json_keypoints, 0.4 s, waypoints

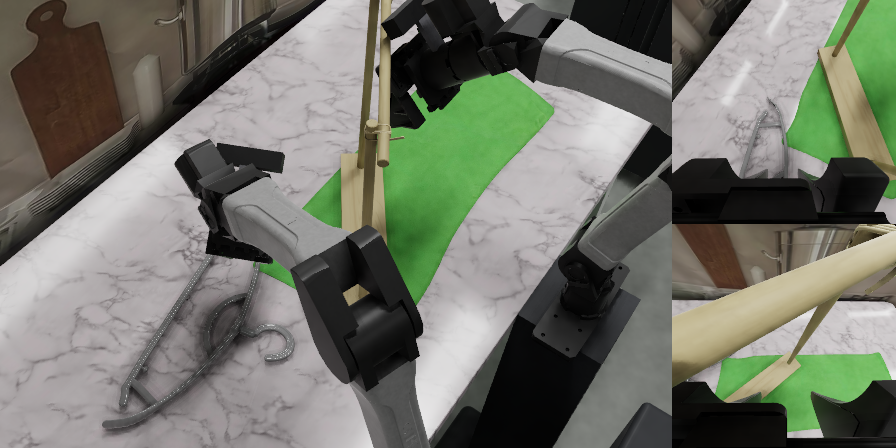R 336 -219 226, 73 0 -69, 1 -100 2, 74. L 423 60 85, 28 -45 -85, -88 -47 -4, 45. Camera -77 499 1021, 37 -48 -80, -79 -61 0
{"right": {"points": [248.6, -218.7, 308.4, 335.1, -172.0, 225.0, 336.2, -266.0, 226.5]}, "left": {"points": [389.6, 113.5, 187.4, 394.8, 44.6, 84.1, 451.8, 75.2, 86.9]}}

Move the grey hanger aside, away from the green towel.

{"left": {"points": [386.6, 113.4, 172.0, 385.9, 45.1, 68.0, 444.1, 75.7, 68.3]}}
